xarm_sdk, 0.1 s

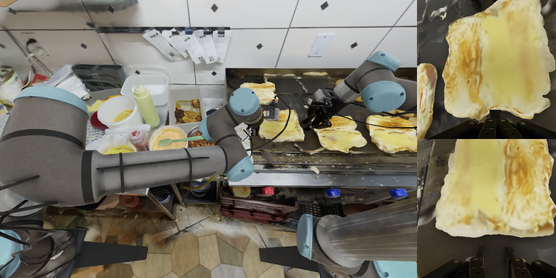R 478 -463 14, -1 27 -96, 100 2 0, 30. L 484 -253 10, 40 -38 -83, -88 8 -47, 0. Camera 15 -45 594, 55 1 -83, 1 -100 0
right.set_servo_cartesian([478.5, -463.2, 13.9, -179.9, -15.8, 90.8])
right.set_gripper_position(292)
left.set_servo_cartesian([484.1, -253.0, 10.0, -150.8, -17.4, -105.0])
left.set_gripper_position(0)

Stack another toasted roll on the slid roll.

right.set_servo_cartesian([479.3, -456.7, 12.7, -179.8, -15.9, 90.7])
left.set_servo_cartesian([483.9, -253.6, 10.2, -150.8, -17.4, -105.0])
